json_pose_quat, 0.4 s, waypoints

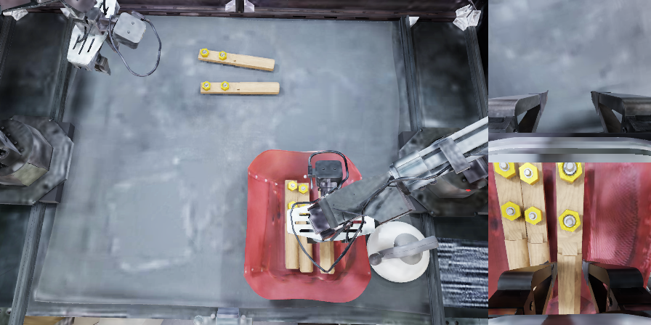R -146 -193 68, 0 -14 -99, 0 -99 14, 26. L 196 266 133, -2 -10 -99, -98 22 0, 48. Camera -246 -27 831, 30 1 -95, 3 -100 0
{"right": {"position": [-0.146, -0.193, 0.068], "rotation": [0.072, 0.997, 0.001, 0.002], "gripper": 0.026}, "left": {"position": [0.196, 0.266, 0.133], "rotation": [0.040, 0.625, -0.779, 0.031], "gripper": 0.048}}

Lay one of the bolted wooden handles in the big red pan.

{"right": {"position": [-0.144, -0.193, 0.038], "rotation": [0.071, 0.997, 0.002, -0.004], "gripper": 0.000}, "left": {"position": [0.196, 0.267, 0.133], "rotation": [0.036, 0.625, -0.780, 0.027]}}
